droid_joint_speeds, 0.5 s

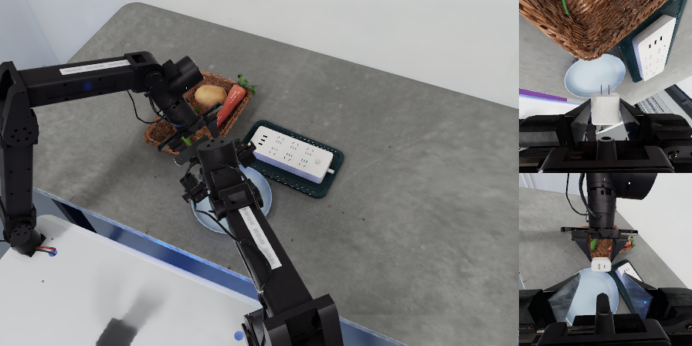R joints 44 64 48 -19 5 -22, 265 -68 187, 62 51 -60, 76 -56 33, 76. L joints -33 114 98 -57 33 -88, 315 -25 135, -12 -60 -79, 77 -56 30, 47. Camera -176 -359 926, 51 22 -83, 39 -92 0

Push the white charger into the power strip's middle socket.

[0.00, 0.01, 0.01, -0.01, -0.01, 0.00, 0.15, 0.00, 0.00, 0.00, 0.00, 0.00, 0.00, 0.96]
